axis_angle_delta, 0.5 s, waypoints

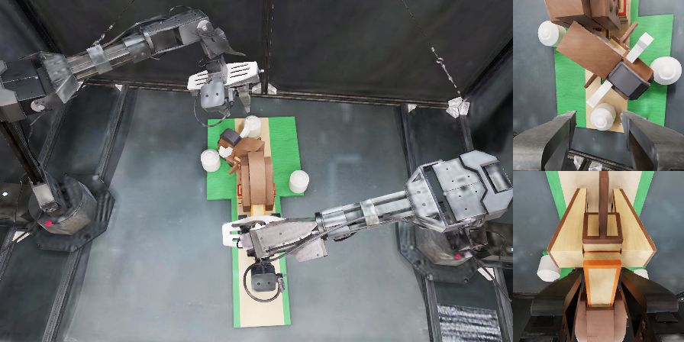R -19 -13 110, 41 4 -91, -12 99 -1, 31. L 214 56 209, -17 -28 -94, -12 96 -27, 41. Camera -260 -17 867, 44 2 -90, 8 -100 1

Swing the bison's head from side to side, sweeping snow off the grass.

right position: 2.6 0.4 0.0; rotation: -0.47 -0.78 -0.42 0.4; gripper: 0.0
left position: 1.3 3.5 1.3; rotation: 0.39 -0.68 0.62 1.1; gripper: 0.0
